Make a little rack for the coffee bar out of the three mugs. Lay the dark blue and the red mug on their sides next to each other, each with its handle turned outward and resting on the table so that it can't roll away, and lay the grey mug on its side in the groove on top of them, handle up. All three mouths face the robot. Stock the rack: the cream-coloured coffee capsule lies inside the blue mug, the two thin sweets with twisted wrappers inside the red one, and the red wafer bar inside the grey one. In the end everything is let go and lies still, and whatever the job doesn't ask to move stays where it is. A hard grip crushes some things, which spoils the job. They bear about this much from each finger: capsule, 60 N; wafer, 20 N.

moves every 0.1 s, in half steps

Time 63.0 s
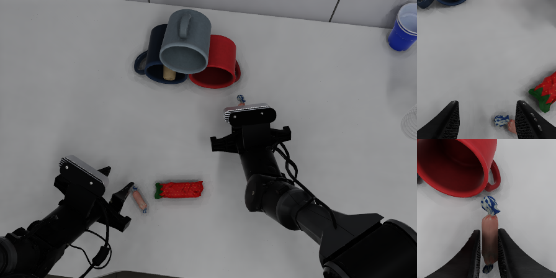C571 R515707335487553584599501515013 L460703300542564564583501445045

R453502528522508499490
R456502530522510501490
R448502535525512503490
R447502539527514505490
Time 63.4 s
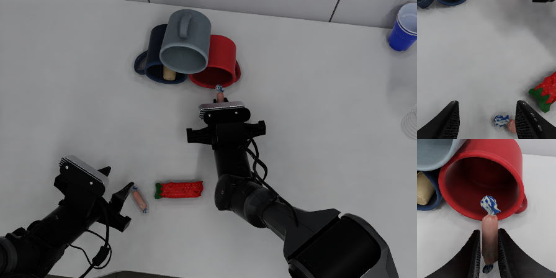C571 R504707340489541590599502511013 L460703300542564564583501445045

R467504539520510501490
R489508540512508498490
R509510551506506497490
R519510564503506496490
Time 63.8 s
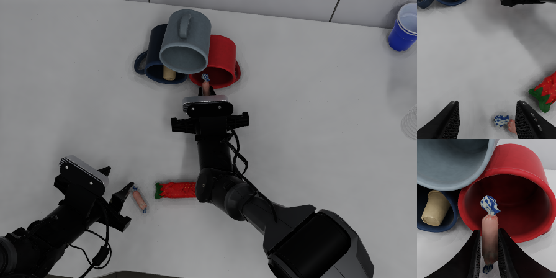C571 R499707347491534593600503509013 L460703300542564564583501445045

R523514570499504496490
R521518570
R517522554
R515524540
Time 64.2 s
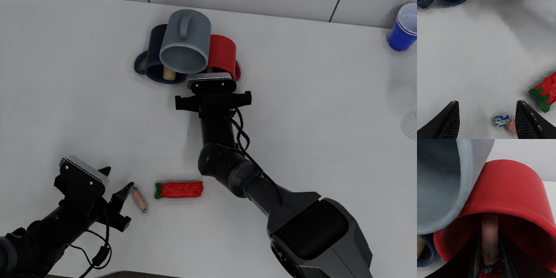C571 R501708358491534594600503508013 L460703300542564564583501445045

R511522523
R509520511
R510516503
R510514503
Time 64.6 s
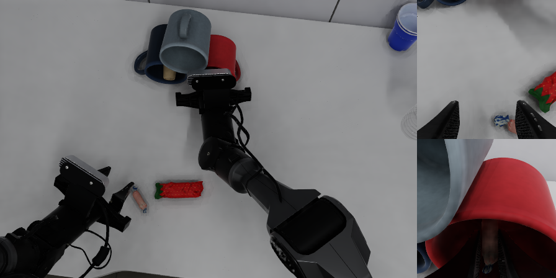C571 R501709360491534593600502509013 L460703300542564564583501445045

R510512503500504498514
R510512501500504498508
R510510501
R508504503
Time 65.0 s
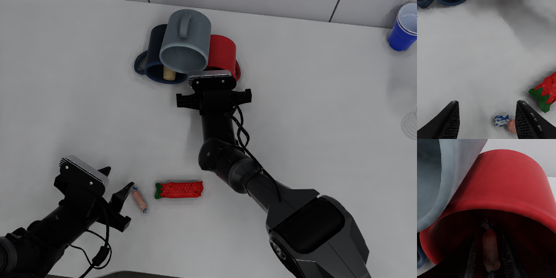C571 R501711360492535593600502508021 L460703300542564564583501445045

R506500503
R504498501
hold
R499494476
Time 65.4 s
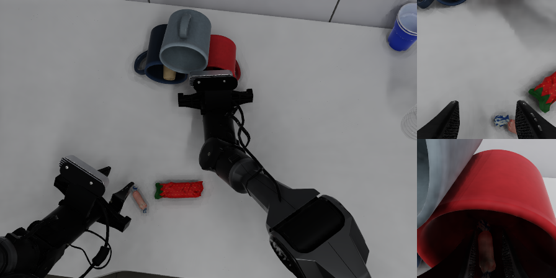C571 R502711360493535594600501507021 L460703300542564564583501445045

R495492450
R493486432
R483476430
R481474450
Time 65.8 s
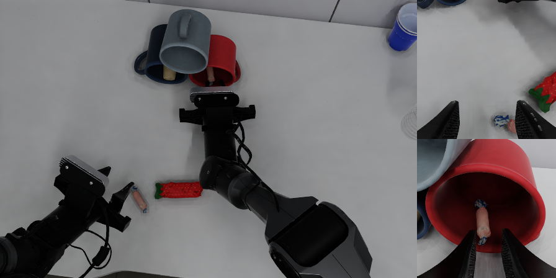C571 R503710350495536593600500505021 L460703300542564564583501445045

R487442459
R491412461
R494426471
R494456483
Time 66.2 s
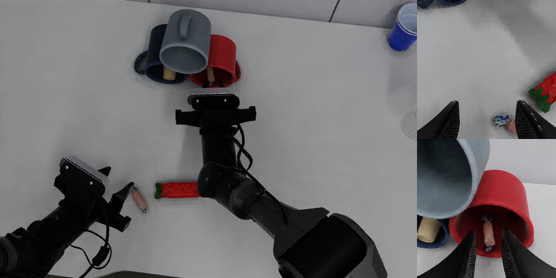C571 R502699346494533594600501506021 L460703300542564564583501445045

R492488489
R494502489
R495502491
R495500491
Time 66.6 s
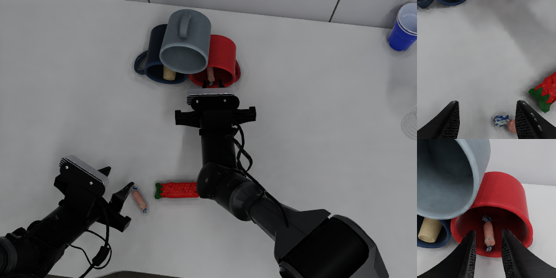C571 R502699346494534594600501506021 L460703300542564564583501445045

R495500493
R496498497
R496498499
hold
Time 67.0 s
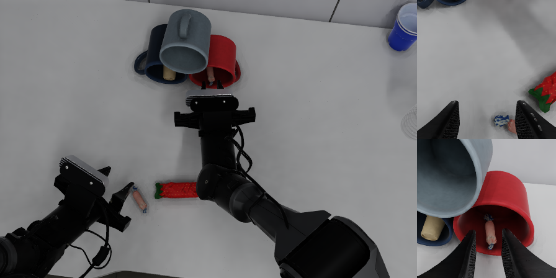C571 R501699345494534594600501506021 L460703300542564564583501445045

hold
hold
hold
R506504471493490495508 L508500499502512498500
R513506442489480491508 L518500498501524496500
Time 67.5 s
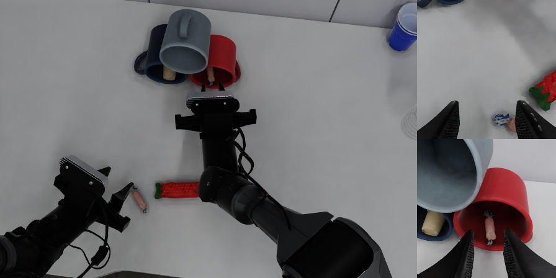C571 R502699342492537593600499509026 L460703300543565562582501443045

R513508432489478489500 L524498497501530494500
R513506428489476491500 L532492498503532490500
R514506424489476493500 L532490498505534489500
R512506424489476493500 L532490498505534489500
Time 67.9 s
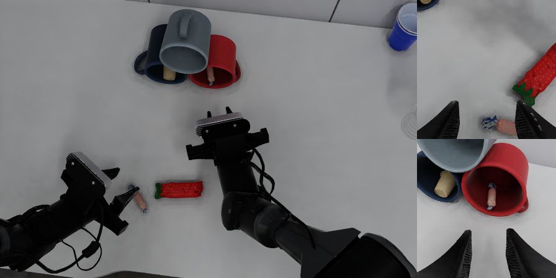C571 R505700329482544588597495523028 L463704299556564553570498429045

R514506424487476496509 L530490498503534490500
R514506422487474496509 L530490498503534490500
R514508422487476496505 L528492498501534490500
R514508422487476496500 L530492496503538490500
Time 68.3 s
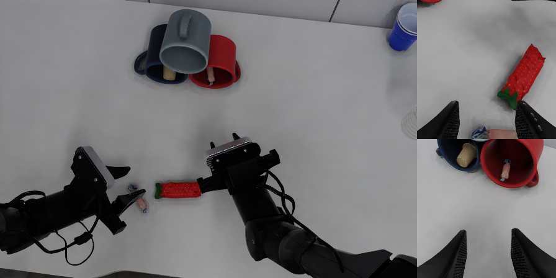C571 R507700315471551581593494537037 L467704299567561542556495417045

R518508421486478498500 L531492494503544490500
R513506444490484499500 L526490495503534492500
R514506450490486499500 L523490493503536494500
R513506448492486499500 L525492493503540494500
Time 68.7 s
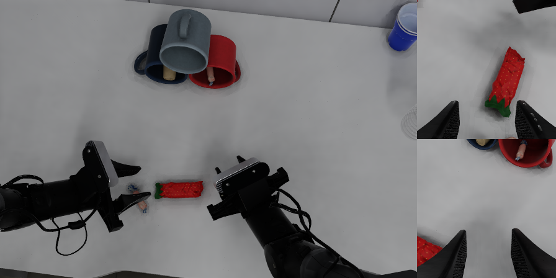C571 R509700304463557574588495547037 L471703298576559527537495407045

R515506444490486499500 L525492493505546495500
R515506446490486499500 L525492491506550497500
R514506454492488499500 L523492491508550501500
R513506460492490499500 L523494489508550501500
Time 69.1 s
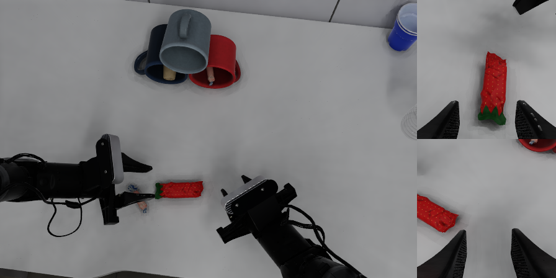C571 R511701295458560568584497554037 L474703298581559508510500401045

R510504466494492499500 L515494490506532499500
R510504468494494499500 L509494491502516498500
R510504470494494499500 L507494491500506498500
R508506471494494499500 L507494495
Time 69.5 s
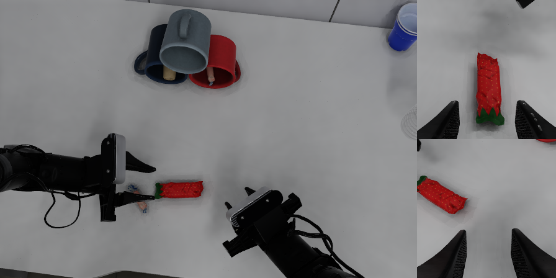C571 R513701290456563564581498558037 L475703297581559501501501400045

R506506481 L508494497
R506504483496496501500 L508494497
R506504483 L506494497
R506504483496496501500 L504496497
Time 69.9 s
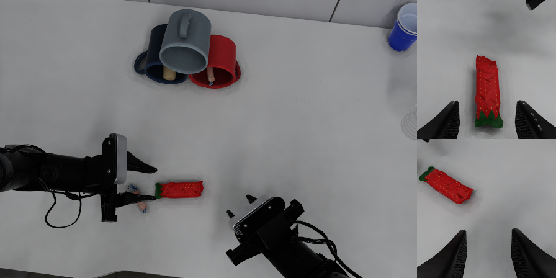C571 R513701287454564562580499560037 L475703297581559501500501400045

R506504483 L502496500
R506502483498496500500 L502498500
R506504483496496501500
R504504487
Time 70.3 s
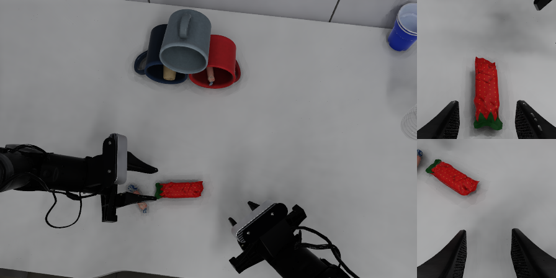C571 R514701284453565560578500562037 L476703297581558500500501400045

R503502496
R504502499
R504502499
R504504501
R504504501
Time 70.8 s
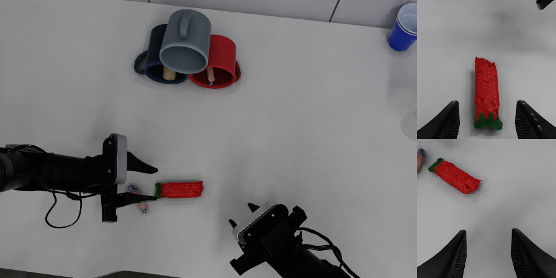C571 R514701283452565559578500563037 L476703297581558500500501400045

R504504501
R502504500
hold
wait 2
L516524500
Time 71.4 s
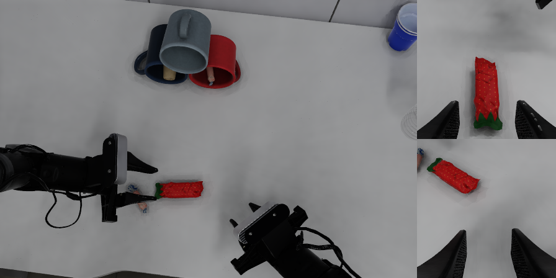C571 R515701283452565559578501562037 L476703297581558500499501400045

L534548502
L533550502
L529556506
L528560510
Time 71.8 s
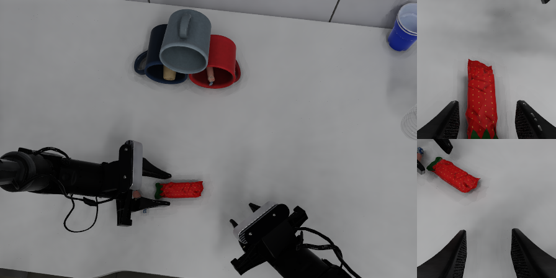C571 R515701283452565559578501562037 L482710296582557498498500400045

L519550510
L509534507
L501520508500496502495
L497514506500496502495
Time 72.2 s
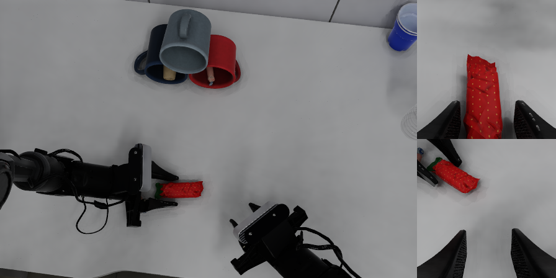C571 R515701283452565559578501562037 L484714296582557499499501400042

L497512504500496502492
L497510504500496502492
L496510503500498502492
L496510501499498504492
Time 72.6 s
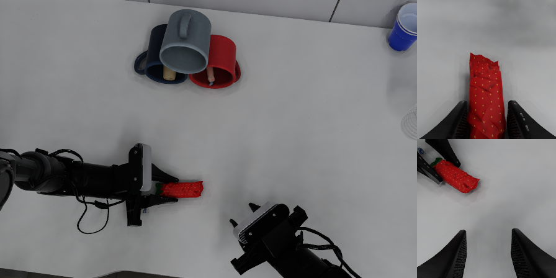C571 R515701283452565559578501562037 L484715297582557500499501400030

L496508501498498502492
L498508500498498502492
L498506500500498502492
L498504500500500502494
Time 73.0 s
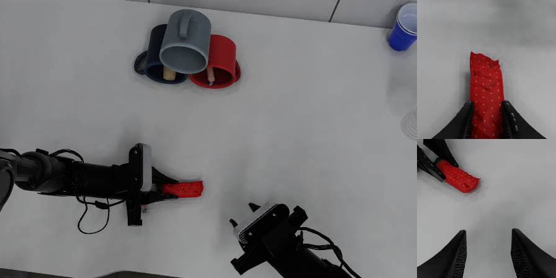C571 R515701283452565559578501562037 L484715297582557501500501400021

L498504498
L498506498
L498504498
L498504498498500502507
L497458496
L497412496
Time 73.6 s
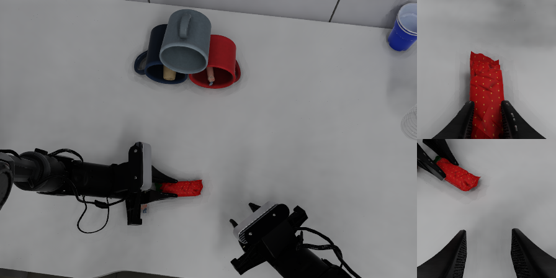C571 R515701283452565559578501562037 L484713298581558502501501400020

L499420496
L503450492
L503480492
L503488494
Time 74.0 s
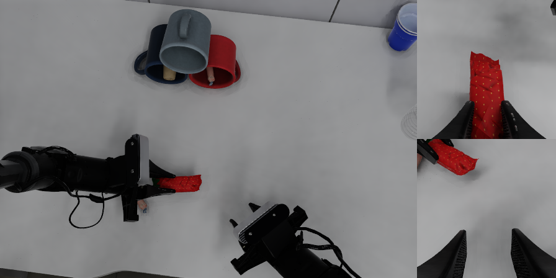C571 R515701283452565559578501562037 L484706298581559501501501400020

L503486494
L503486494
L503488494
L503492496
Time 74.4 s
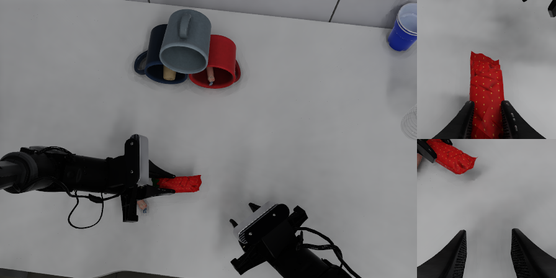C571 R515701283452565559578501562037 L484705297581559501501501400020

L503494496
L502496498
L502496498
hold
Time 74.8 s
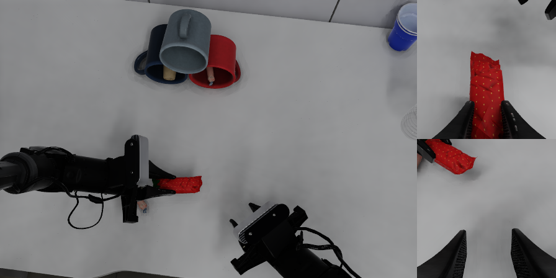C571 R515701283452565559578501562037 L484705297581558501500501400020

hold
hold
hold
L502494512501484496500
L503490524505470493500
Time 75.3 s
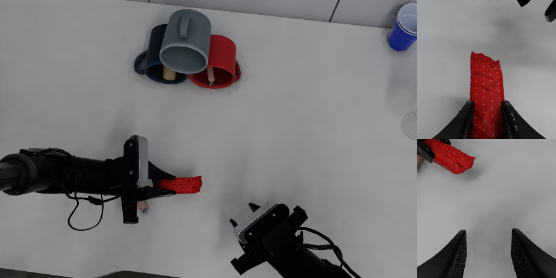C571 R515701283452565559578501562037 L484704297582557503504500400020

L503484538509458493500
L502482548511454492500
L501484552514452496500
L499484553514450498500
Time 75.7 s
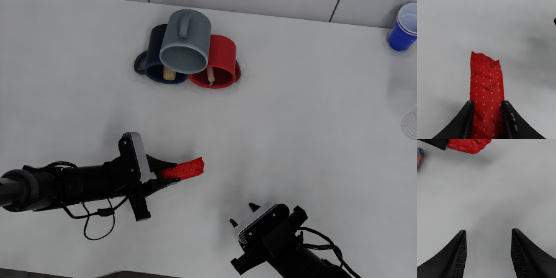C571 R515701283452565559578501562037 L486701303581552526527505404020

L497484555514450502500
L495484557515450504500
L493484557515450504500
L493484555515452504500
